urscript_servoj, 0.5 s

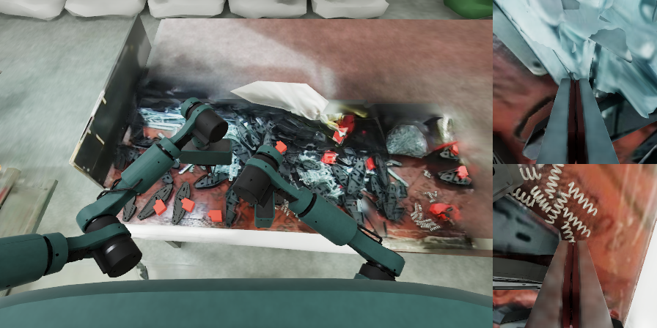R joints 129 -119 39 68 10 -110 -28, 396 -48 31, 0 -1 -100, -100 4 0, 0. L joints -120 -115 130 -69 3 103 -43, 530 112 22, 1 0 -100, -5 -100 0, 0. Base. Head 0 60. Camera 166 -2 684, 50 0 -87, -1 -100 0
servoj([2.2491, -2.0801, 0.6830, 1.1856, 0.1759, -1.9243, -0.4969]) # right
rq_move(255) # right
servoj([-2.0899, -2.0137, 2.2719, -1.2033, 0.0450, 1.7924, -0.7462]) # left
rq_move(255) # left
set_base([0.000, 0.000, 0.0000])
set_head([0.0002, 1.0445])

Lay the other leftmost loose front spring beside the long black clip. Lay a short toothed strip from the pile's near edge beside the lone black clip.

servoj([2.2170, -2.1041, 0.7116, 1.1436, 0.1156, -1.8842, -0.3347]) # right
servoj([-2.0532, -2.0092, 2.2895, -1.2576, 0.0573, 1.8181, -0.7490]) # left
set_base([0.000, 0.000, 0.0007])
